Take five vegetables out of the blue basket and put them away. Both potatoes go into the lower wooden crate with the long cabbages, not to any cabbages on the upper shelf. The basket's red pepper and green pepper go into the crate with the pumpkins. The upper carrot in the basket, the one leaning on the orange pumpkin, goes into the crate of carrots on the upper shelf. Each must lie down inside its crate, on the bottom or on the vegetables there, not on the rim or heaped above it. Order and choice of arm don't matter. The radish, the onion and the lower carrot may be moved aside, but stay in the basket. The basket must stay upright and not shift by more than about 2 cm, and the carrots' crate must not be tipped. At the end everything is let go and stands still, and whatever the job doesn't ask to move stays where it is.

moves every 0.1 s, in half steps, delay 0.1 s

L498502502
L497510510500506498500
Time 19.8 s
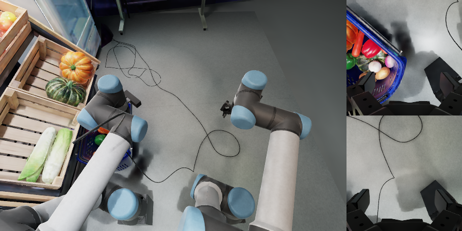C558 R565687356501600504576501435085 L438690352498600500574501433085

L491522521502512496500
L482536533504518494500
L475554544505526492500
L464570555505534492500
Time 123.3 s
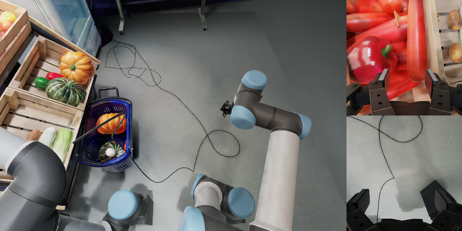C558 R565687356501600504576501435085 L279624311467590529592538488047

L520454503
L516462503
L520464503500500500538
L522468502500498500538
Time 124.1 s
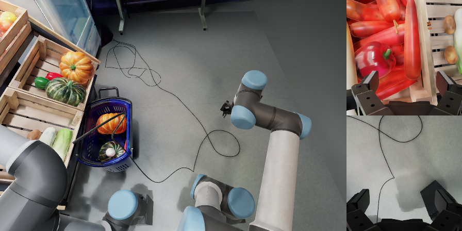C558 R565687356501600504576501435085 L285616312467589530592538488085

L526470500
L518478501
L510486499
L504492500
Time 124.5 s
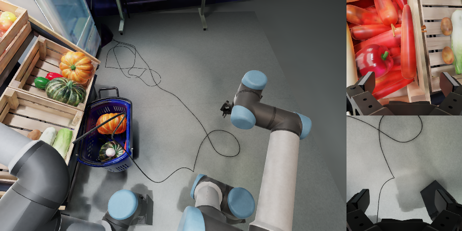C558 R565687356501600504576501435085 L288613312467589530592538488085

L502496498
hold
hold
hold
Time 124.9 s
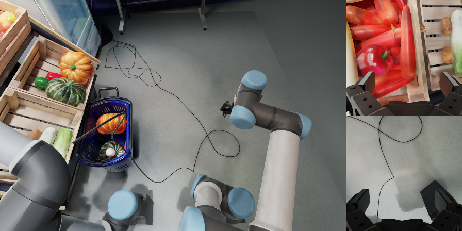C558 R565687356501600504576501435085 L288612312466589529591539488085

hold
hold
hold
hold
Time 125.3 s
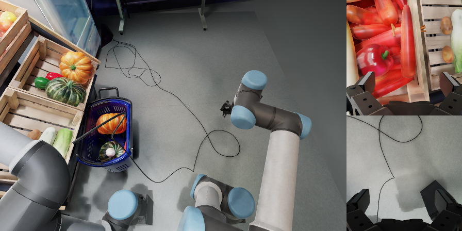C558 R565687356501600504576501435085 L288612312466589529591539488085

hold
hold
hold
hold
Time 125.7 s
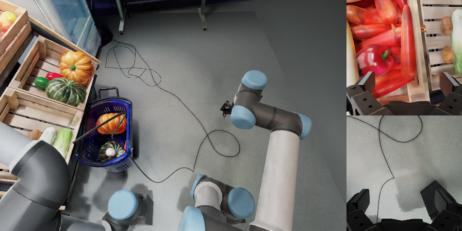C558 R565687356501600504576501435085 L288612312466589529591539488085

hold
hold
hold
hold
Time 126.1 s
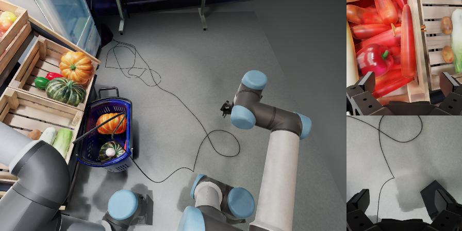C558 R565687356501600504576501435085 L288612312466589529591539488085

done
